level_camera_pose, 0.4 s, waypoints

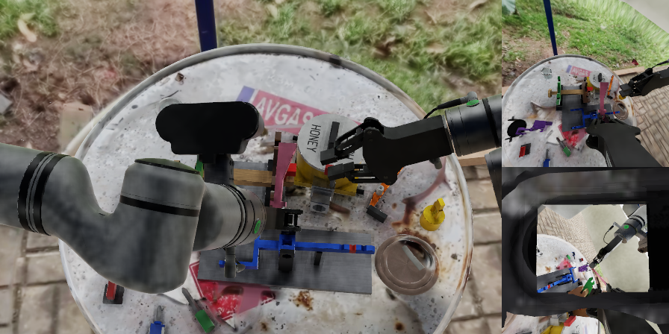R 101 637 381, -91 42 -4, -41 -85 33, 19. L 29 671 326, 28 87 41, 95 -21 -21, 11. Camera 846, 0 86 51, 100 0 0
R525659345409542496459415533019 L507668331528587541595479479011

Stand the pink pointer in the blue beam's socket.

R523659346406533497470411467020 L507668331528587541595478480000
